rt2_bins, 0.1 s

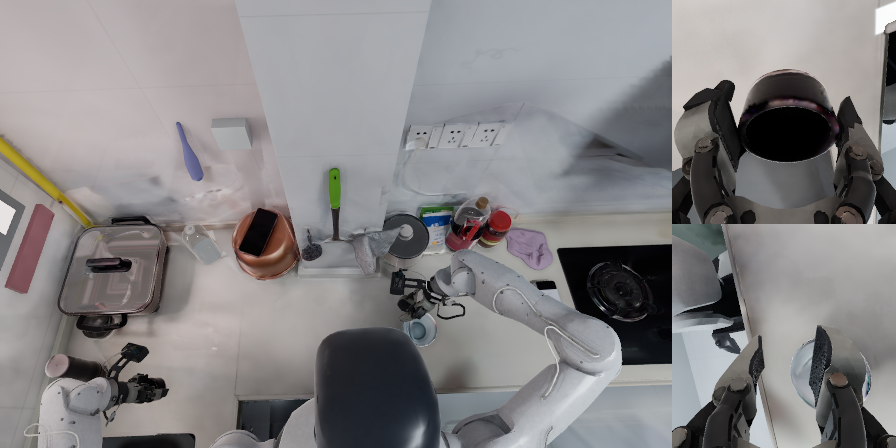R 346 -162 192, -24 59 -77, 87 -22 -45, 36. L 174 561 142, 14 -34 -93, -26 -92 29, 69. Camera 76 33 1307, 46 -1 -89, -4 -100 -1

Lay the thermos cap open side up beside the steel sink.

0 129 121 126 121 132 120 179 126 138 124 133 131 128 195
